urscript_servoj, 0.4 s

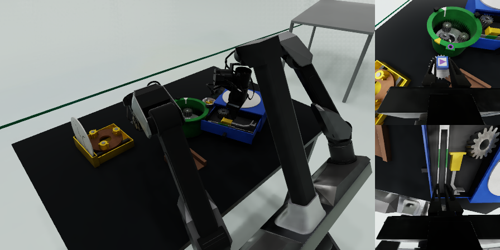R joints 54 106 -106 69 -25 28, 294 -95 124, 7 3 -100, 37 -93 0, 8. L joints -17 98 -71 -8 -32 34, 452 126 124, 43 -72 -54, -86 -51 -1, 24. Camera -218 593 694, 61 -53 -59, -66 -75 0
servoj([0.9445, 1.8442, -1.8456, 1.1960, -0.4323, 0.4880]) # right
rq_move(232) # right
servoj([-0.2931, 1.7147, -1.2377, -0.1422, -0.5572, 0.6013]) # left
rq_move(189) # left

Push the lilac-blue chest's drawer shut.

servoj([1.0763, 1.9794, -1.9311, 1.1473, -0.5143, 0.5868]) # right
rq_move(255) # right
rq_move(255) # left
